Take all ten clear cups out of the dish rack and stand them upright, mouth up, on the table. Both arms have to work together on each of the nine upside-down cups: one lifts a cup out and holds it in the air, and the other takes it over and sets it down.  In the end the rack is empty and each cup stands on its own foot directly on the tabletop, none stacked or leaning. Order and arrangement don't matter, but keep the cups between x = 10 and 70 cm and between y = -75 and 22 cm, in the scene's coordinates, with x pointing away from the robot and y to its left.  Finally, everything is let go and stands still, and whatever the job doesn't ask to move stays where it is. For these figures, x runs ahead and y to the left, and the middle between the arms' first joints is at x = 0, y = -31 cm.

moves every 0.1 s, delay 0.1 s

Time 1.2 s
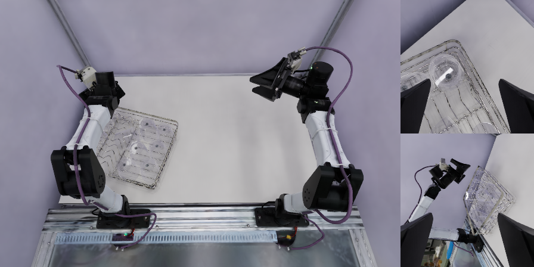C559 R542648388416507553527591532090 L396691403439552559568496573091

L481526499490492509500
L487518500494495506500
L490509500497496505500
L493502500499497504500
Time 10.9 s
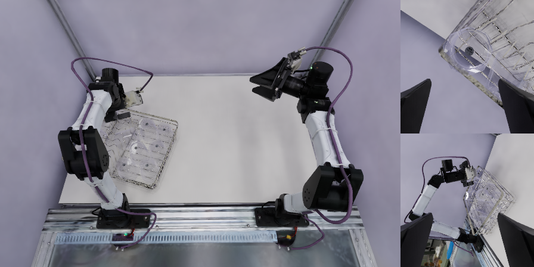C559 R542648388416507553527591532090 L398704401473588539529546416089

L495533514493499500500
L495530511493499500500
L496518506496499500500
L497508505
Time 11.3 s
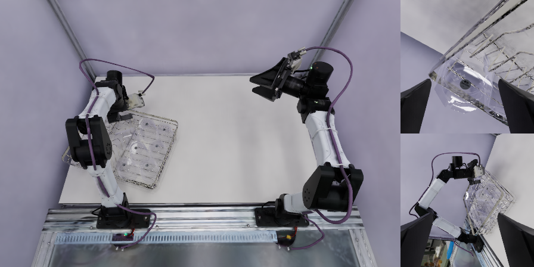C559 R542648388416507553527591532090 L397714405474591531529538412089

L499502502
hold
L500499501
L500499501
L500499502
L500499502
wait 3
L500499501500500500460
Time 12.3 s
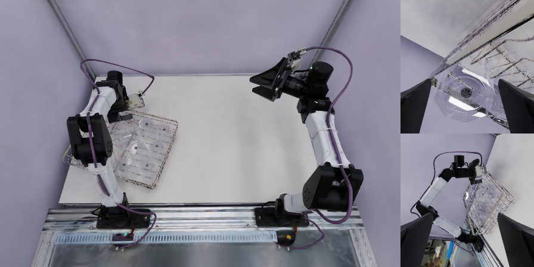C559 R542648388416507553527591532090 L396715405474592530530537412089

L500499501500500500460
L500500500500500500460
L500499502501500501460
L500499502501500501460
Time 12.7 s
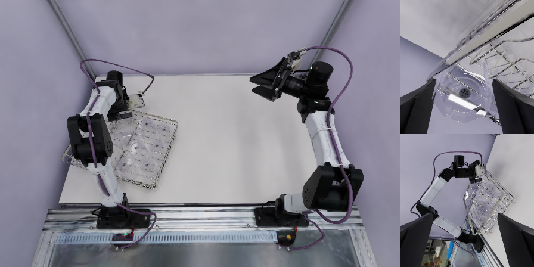C559 R542648388416507553527591532090 L397715405474592530530537412074

L499499502501500500460
L500499501
L500498501
L502492499501501501490
L505487497
L506470495505502501490
L506453493509502501490
L505432490515501501490
L505417487519501502490
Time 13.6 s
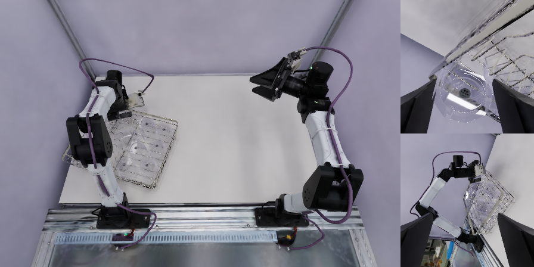C559 R542648388416507553527591532090 L397710405474590534530541414074

L505414483520501502490
L505419480519501502490
L507431480518499499490
L508439482519497496490
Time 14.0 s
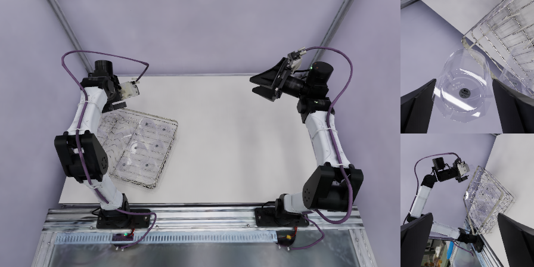C559 R542648388416507553527591532090 L397688403473581552529558424074

L515448493524492487490
L522455503529488477490
L535465517533485464490
L546473527536484455490
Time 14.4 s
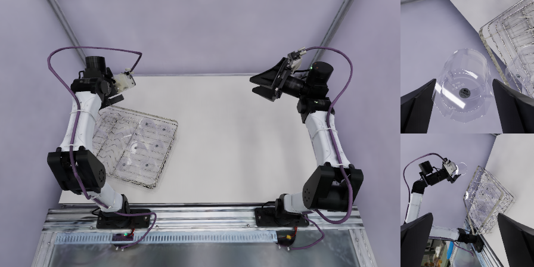C559 R542648388416507553527591532090 L400673402476570567544570443074

L559482532533485447490
L567489533530487442490
L572491530525490438490
L575491528522492436490
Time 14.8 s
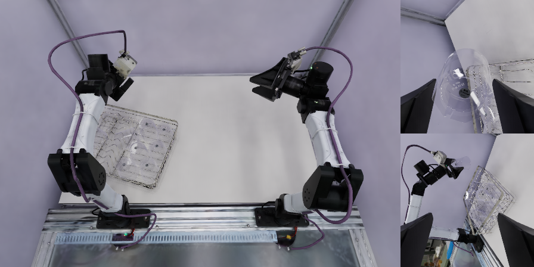C559 R542648388416507553527591532090 L413671410491558581576557468074

L577487523518495435490
L580483520516497434490
L581478514512501434490
L581474509509503434490
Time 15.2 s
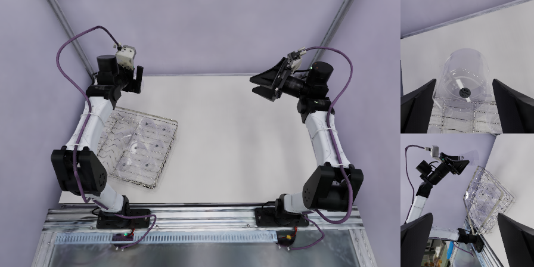C559 R542648388416507553527591532090 L435672418515543589598504482074

L579469502505507434490
L577467496502509435490
R497501502499501501460 L575465488498513436490
R494503504498502501460 L572465482494516438490
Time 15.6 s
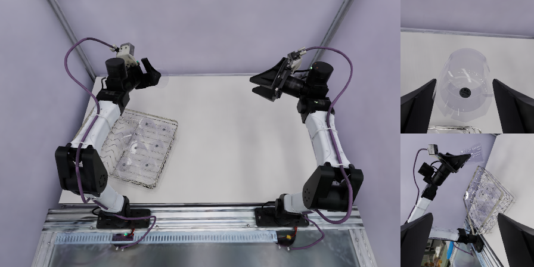C559 R542648388416507553527591531079 L455667419537525589584450479074

R484507510494505503465 L568464474491519440490
R475511516492508505492 L564464469488521442490
R465514522489512508495 L559470464484523446490
R461515527487516511500 L554474461481525450490
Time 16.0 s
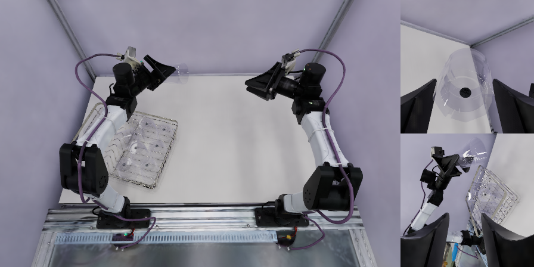C559 R536650389416508554525593525045 L471660414555510583549416478074

R460513529486519513500 L547490463480524459490
R461509528487521516500 L541504466479522467490
R468504525489521516500 L533520472481517478490
R473500522492521516500 L527529478483513487490
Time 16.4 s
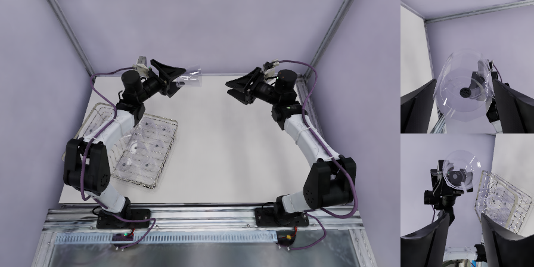C559 R519658394423511562517598504045 L485660406573501569508401493074

R485495519495518514500 L519524483489509493490
R493491516498514511500 L513517487493507496490
R501490513501510508500 L508508489497505497490
R504490510502507505500 L506503490499504497490
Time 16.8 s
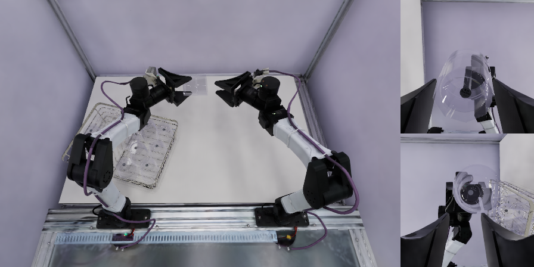C559 R514659397430509570508600495045 L489666404576504565503400503074

R503493507503505503500 L505503490500503498490
R502495505503504502500 L505503490500503498490
R502495504503503502500 L505504490500503498490
R502495503503502502500 L505503491500503498490
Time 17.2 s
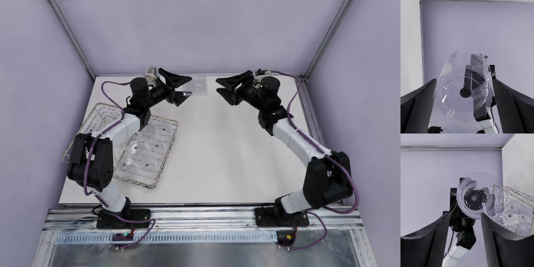C559 R515658398432508573506600495045 L489666403576504565502400503074

R501495502502501502500 L504502492500503499490
R500496502 L503498495
R500498501 L501497497
L500497498
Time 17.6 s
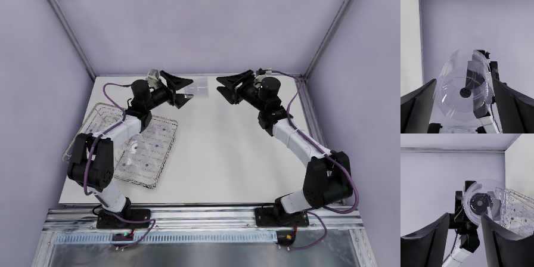C559 R515657399432505574505600497045 L491667402578504563501400504074

L499498499
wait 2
R499501499 L502499498
R497502499 L505499496500501500490
R492503496500498499500 L514499490500504500490
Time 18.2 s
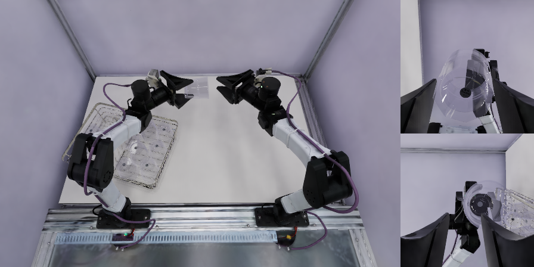C559 R515657399433505574504600498045 L491667401578503562501400504074

R488504494499497499500 L523498484500506500490
R486505493499496499500 L525498482500507500490
R487505493499496499500 L524497482500507500490
R492504496 L514498489500504500490
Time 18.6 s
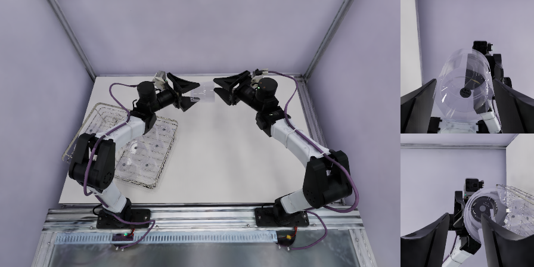C559 R512657397430505572505600497045 L498668396582503557502400504074

R495503498 L505498496
R498502499500499499460 L500498500
R498501499500499499460 L499498501
R498501498500499499469 L499498501
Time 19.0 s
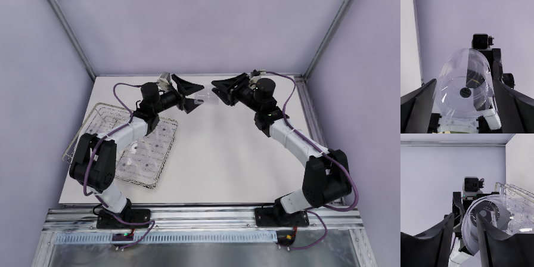C559 R511658397430506571505600496020 L501667394584503554502400503074

R498499498501499500492 L499499501
R498499498501499500492 L499498501
R498499498501499500492 L499499501
R498499498
R498499498
R499499498
R499499499
L499499501500499500518
L498498501500499500518
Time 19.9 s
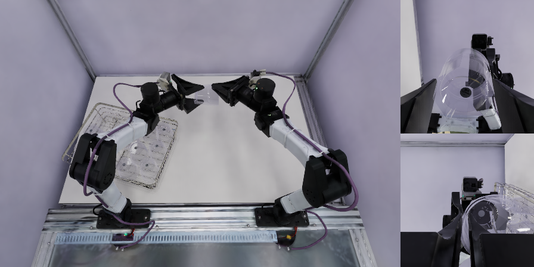C559 R511659397430506571505600496009 L501667394584503554502400503073

R508498505500503500492 L491498507500497500517
R518498511500505500493 L484499512500495500500
R533499519501509500493 L475501519500493500500
R544499525501512499493 L466502524500490500500
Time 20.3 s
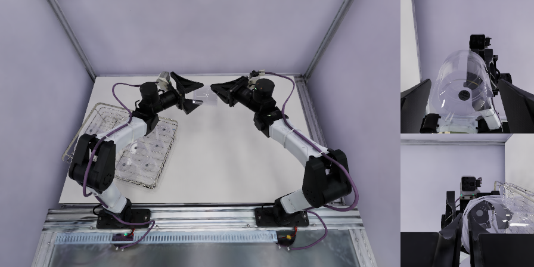C559 R511659397430506571505600496008 L499666395583503555501400503089

R546507522502514494493 L465503525500490502500
R542512516503514489493 L470504521501491503500
R544527508504515478493 L466508523502488509500
R550537503505517468493 L459511528504484514500
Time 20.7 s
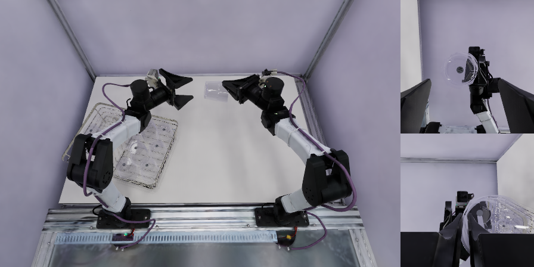C559 R522664403439511579513599497008 L489667402577504563502400504089

R562544497505518459493 L442515534505479522495
R568548492504518453493 L428517539505475528495
R573552486501515449493 L418521535504474533500
R576556481498514447493 L413525529502474536500
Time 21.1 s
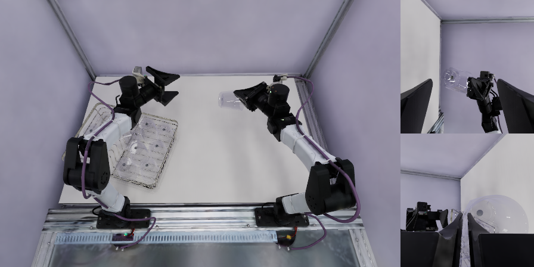C559 R538678401458526587549587497008 L470670412560515579521402503085

R579558474494511445493 L410530518498477538500
R580557468491509444493 L409532511495478539500
R579555461487505444493 L407531500491481540500
R579554456484502444493 L406530491489482541500
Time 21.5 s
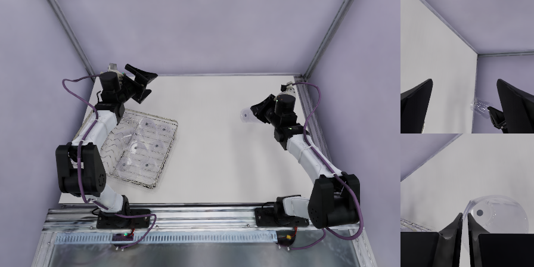C559 R555692395480543588580559490008 L446676416536530588546412512085

R572555456479500449493 L407528480485485541500
R565557456475498455493 L407527471482487540500
R549551465476498466493 L410526461479489539500
R537546472478498476493 L412525453476491538500
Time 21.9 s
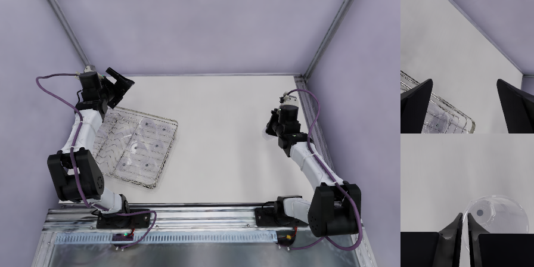C559 R574710383504563578598512486008 L416683410503550587571438533085

R525534481483500485493 L418523443472493536500
R518522486488501491493 L422519436470495534500
R515510490493503494493 L433518436469498529500
R513505492495503495493 L442519437469500525500
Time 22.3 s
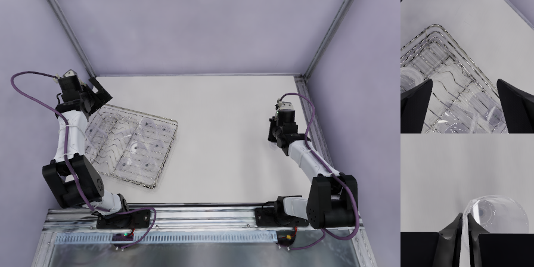C559 R577717380508570571599500489008 L392687394478566572582472550085

R513504492496504496493 L459527453471502516500
R512504492496504497493 L472535466473503510500
R512504493496504497493 L483538482478503504500
R512504492496504497493 L489542492481503500500
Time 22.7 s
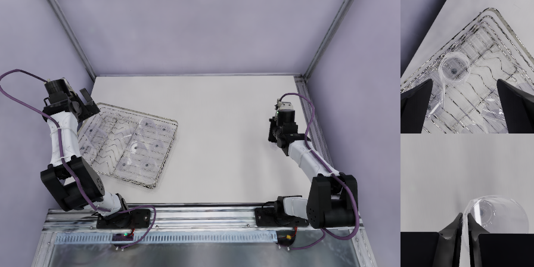C559 R577717380509571570599499489008 L383691383470575559584492554085

R510504493496504497493 L491535496485501499500
R507502495497502498493 L492525497490501499500
R503501498 L493514497493500500500
L493509498495500501500
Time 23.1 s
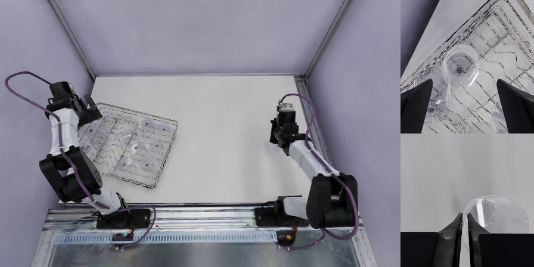C559 R580719377513573567599496486008 L382699382472582550585496553085

R500498502 L494509498495500501500
R500498502 L494509498495500500500
R499497502 L494509498495500500500
R499497502 L494509498495500500500
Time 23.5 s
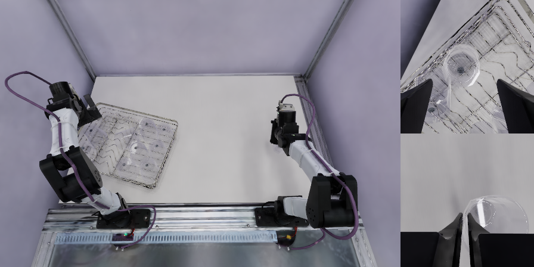C559 R580719377513573567599496486008 L382700382472582550585497553085

R499497502 L495508498496500500500
R499497502 L497506498
R499497502 L499502498
R499498502
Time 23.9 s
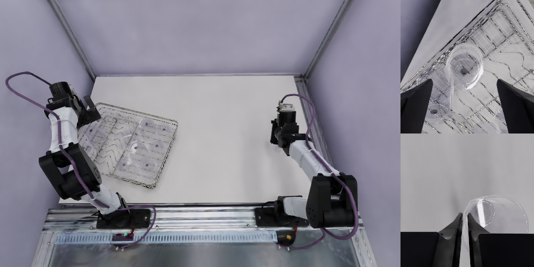C559 R580719377513573567599496486008 L381702381472584547585499553085

R499498502
R499498502
R499498502
R499500502 L499502501
R499502502499500500493 L499505501499500499500
R499508501497500500493 L498519503495500498500
R499515500495500500493 L498533504492500496500
R499515499495500500493 L499543503489500495500
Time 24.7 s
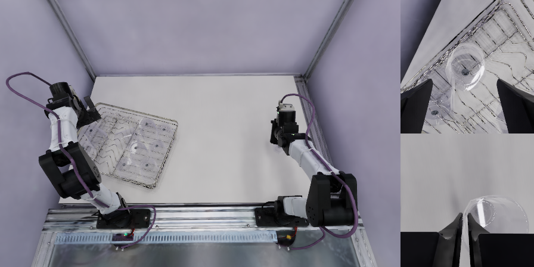C559 R580720377513574566599495486008 L380704382473585545585499553085

R499512499496500500493 L499546502489500494500
R499506500 L499533501493500496500
R499504499 L499521502496500498500
R499504499 L500509502
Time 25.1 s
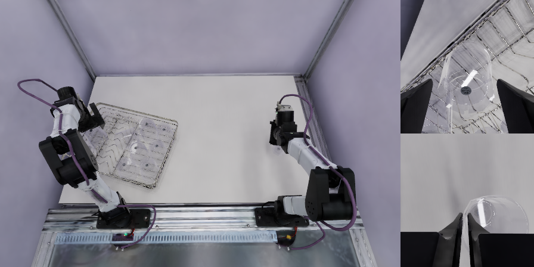C559 R580723377513577563599495486008 L380718381478592533585501553085

R499504499 L500503503
R499504499499500501523 L500503503
R499503499499500501523 L500503502
R499493501503500501521 L500503502501500500460
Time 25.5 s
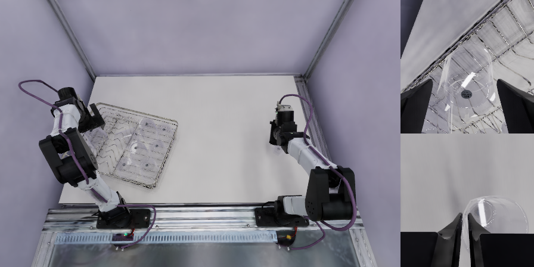C559 R580723377513577563599495486028 L380718381478592533585501553085

R499481503507500501500 L500503502500500500460
R499457504516500501500 L501503501500500500460
R499436504524500501500 L501502501500500500460
R499428501527500501500 L501494501503500501460
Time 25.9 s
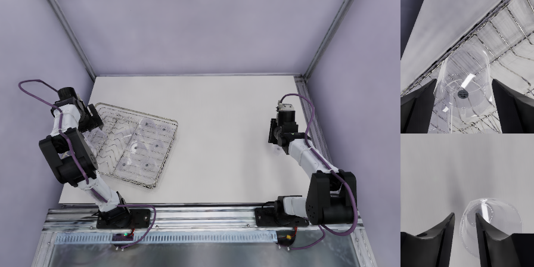C559 R580715378513569571599497486030 L380718382478592534585501553072

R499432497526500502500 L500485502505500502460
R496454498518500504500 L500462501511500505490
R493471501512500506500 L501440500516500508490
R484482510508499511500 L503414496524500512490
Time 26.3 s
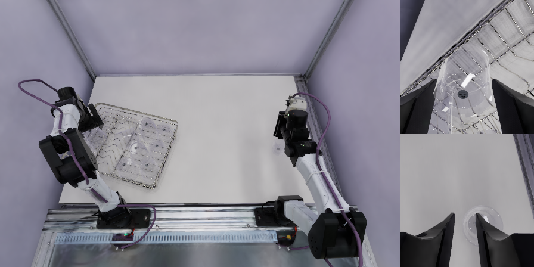C559 R580697378512552585599501485030 L380716382478591536585500553072

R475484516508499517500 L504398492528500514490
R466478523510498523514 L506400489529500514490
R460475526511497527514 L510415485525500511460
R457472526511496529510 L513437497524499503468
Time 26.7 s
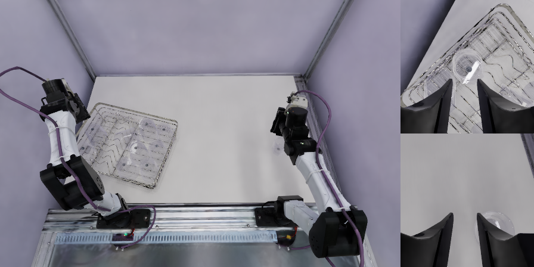C559 R574694382505548587598516486043 L381684380465571561585497553026

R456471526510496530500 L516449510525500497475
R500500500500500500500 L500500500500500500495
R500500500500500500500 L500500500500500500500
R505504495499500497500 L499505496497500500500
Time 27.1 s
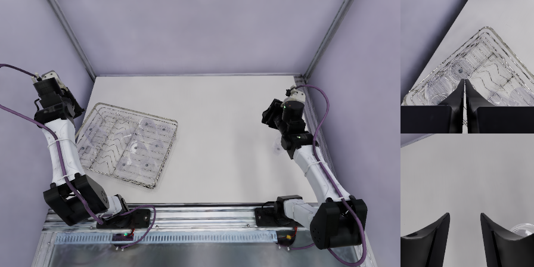C559 R568690387497544590595529489043 L382677380463564568585493553000

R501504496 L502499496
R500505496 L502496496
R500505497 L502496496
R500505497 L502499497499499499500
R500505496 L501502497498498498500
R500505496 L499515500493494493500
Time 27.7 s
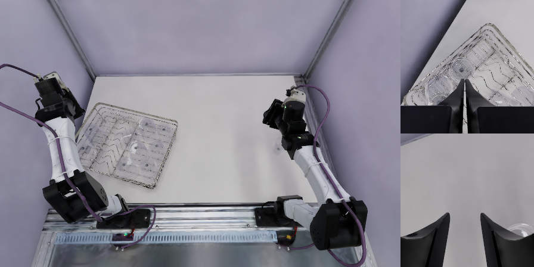C559 R568690387497544590595529489043 L382678380463565567584494553000

R500505497 L497528504489490488500
R500505497 L495543506484485484540
R500504497 L495552505480481482540
R500502498 L498547500482482485540
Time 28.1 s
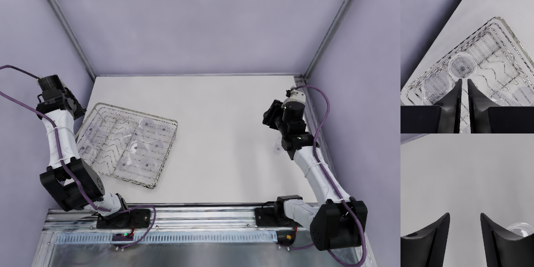C559 R568691386497545589595529488043 L379689383465577553578493562038

L500538498485485488540
L502525495490489492540
L502514497493493495528
L502506499496495497506
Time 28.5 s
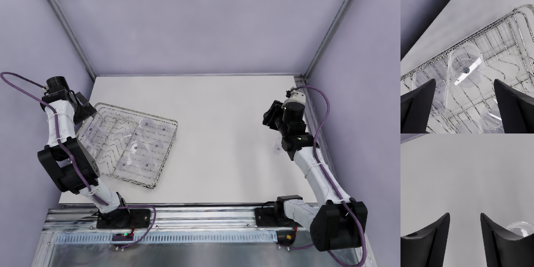C559 R568691386497545589595529488043 L378700382468587538571495570079

L502502499498497498500
L503499499499497498500
L503498498
L503498498
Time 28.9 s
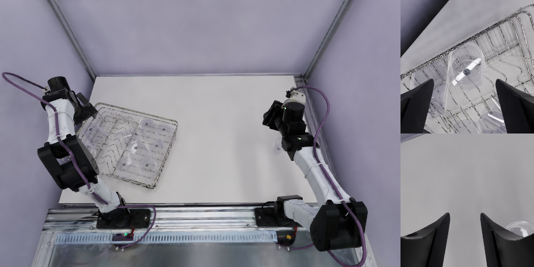C559 R568691386497545589595529488043 L378702383469588536570495572082

L503498498
L503498499
L502499500
hold
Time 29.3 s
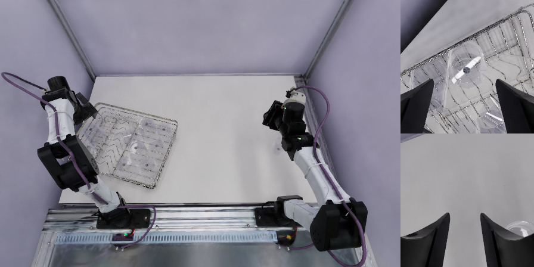C559 R568691386497545589595529488043 L378701382469588535568495573082

hold
hold
hold
hold
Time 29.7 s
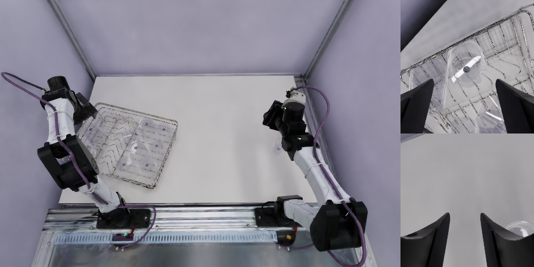C559 R568691386497545589595529488043 L379701382469589535568495573082

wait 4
L500503501499501500500
L499506501
L500521503495501498500
L500534504492501496500
L500545504489501495500
L501549504488501495500
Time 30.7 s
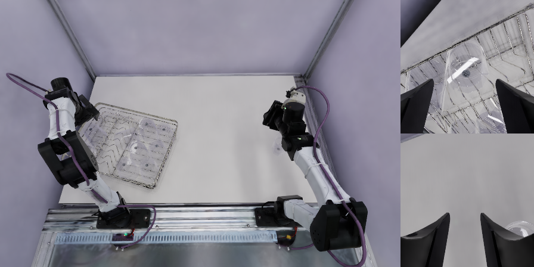C559 R568691386497545589595529488043 L379710382473592527568498573082

L500534504492501497500
L500520503496501498500
L499506503
L498499503
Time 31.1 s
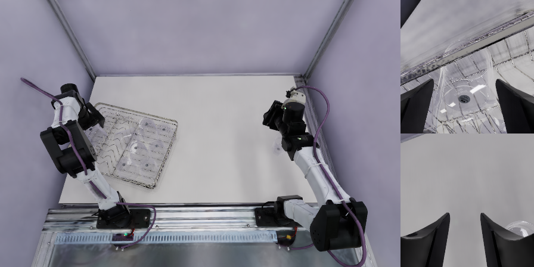C559 R568691386497545589595529488043 L380720382477595519568502573082

L498498503
L498498503
L498498502
L499498502
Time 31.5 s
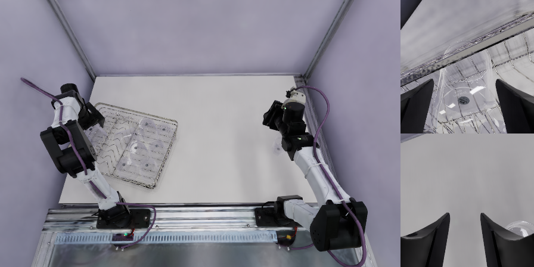C559 R568691386497545589595529488043 L379720383477595520568502573082

L499499501
hold
hold
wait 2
L500500500500501500460
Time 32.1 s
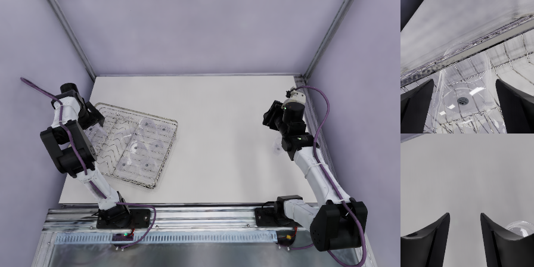C559 R568691386497545589595529488043 L379720383476595520568501573082

L501500500500501500460
L501500500500501500460
L500500500500500500460
L500500499500500500460
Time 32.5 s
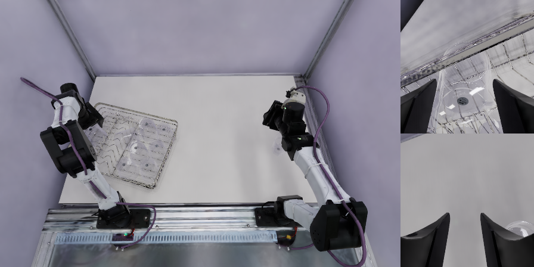C559 R568691386497545589595529488043 L379720383476595520569501573074

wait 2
L501497500501501500490
L502494501502501501490
L506478504506502503490
L510463506510503505490
L511437504517503508490
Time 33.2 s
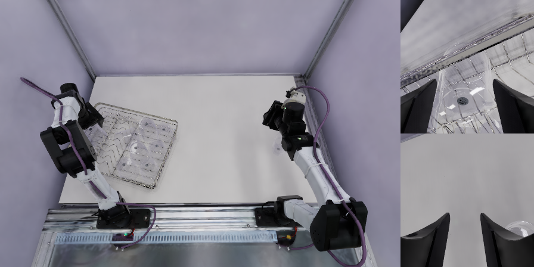C559 R568691386497545589595529488043 L379719384476595521569501572074

L511416502523503510490
L510406494526501511490
L509407487526501511490
L511422489524500508490
